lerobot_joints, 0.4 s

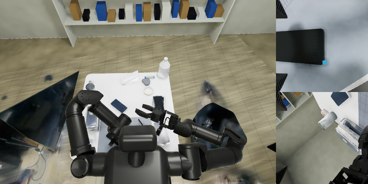R joints -24 -71 53 -134 84 1 0, 390 -3 262, 51 86 -6, -63 42 65, 108. L joints 68 163 47 -139 60 70 -11, 264 157 24, 18 23 -96, -79 61 0, 108. Camera -138 -15 1227, 56 0 -83, -2 -100 -2
{"right_j1.pos": -24.2, "right_j2.pos": -70.9, "right_j3.pos": 53.1, "right_j4.pos": -134.1, "right_j5.pos": 83.5, "right_j6.pos": 1.4, "right_j7.pos": 0.4, "right_grip.pos": 100, "left_j1.pos": 68.3, "left_j2.pos": 163.1, "left_j3.pos": 47.2, "left_j4.pos": -139.4, "left_j5.pos": 60.1, "left_j6.pos": 69.7, "left_j7.pos": -11.3, "left_grip.pos": 100}

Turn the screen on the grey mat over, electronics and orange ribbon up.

{"right_j1.pos": -24.2, "right_j2.pos": -70.9, "right_j3.pos": 53.1, "right_j4.pos": -134.1, "right_j5.pos": 83.5, "right_j6.pos": 1.4, "right_j7.pos": 0.4, "right_grip.pos": 100, "left_j1.pos": 68.8, "left_j2.pos": 163.0, "left_j3.pos": 46.5, "left_j4.pos": -139.0, "left_j5.pos": 59.2, "left_j6.pos": 69.3, "left_j7.pos": -11.1, "left_grip.pos": 84}
